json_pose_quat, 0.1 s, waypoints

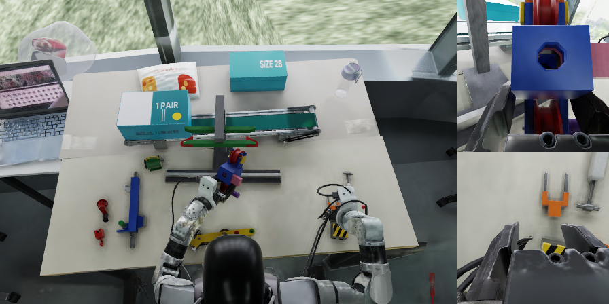R 241 -311 63, 42 6 -90, 1 -100 -6, 44. L 361 10 87, 75 -64 -18, -61 -77 20, 50. Camera -30 8 1063, 45 0 -90, -3 -100 -2
{"right": {"position": [0.241, -0.311, 0.063], "rotation": [0.028, -0.976, 0.000, -0.216], "gripper": 0.044}, "left": {"position": [0.361, 0.010, 0.087], "rotation": [0.281, 0.745, -0.190, 0.574], "gripper": 0.050}}

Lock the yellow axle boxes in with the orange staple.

{"right": {"position": [0.243, -0.328, 0.053], "rotation": [0.012, -0.975, 0.015, -0.221]}, "left": {"position": [0.361, 0.011, 0.087], "rotation": [0.285, 0.741, -0.190, 0.577], "gripper": 0.008}}
